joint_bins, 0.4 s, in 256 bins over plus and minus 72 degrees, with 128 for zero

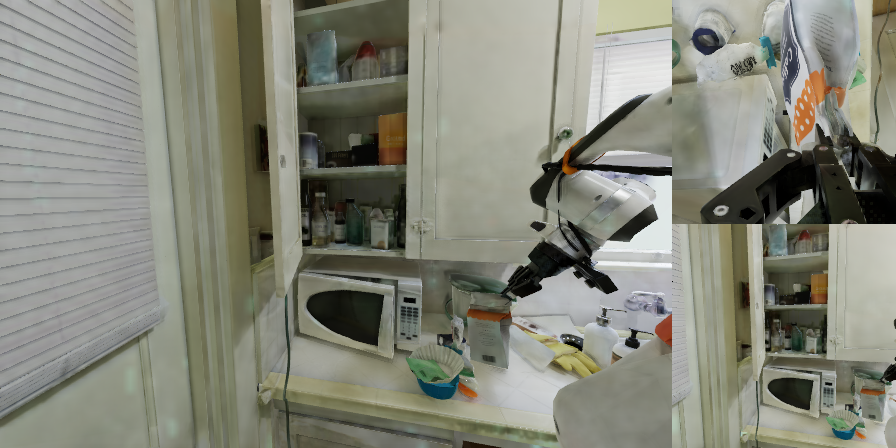R joints -28 -23 -33 -143 31 121 -108, 307 -314 289, 53 29 -80, -51 86 -3, 13. Camera 14 369 550, 85 -51 -11, -52 -86 -1

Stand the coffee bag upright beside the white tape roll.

131 151 112 137 141 131 111 0
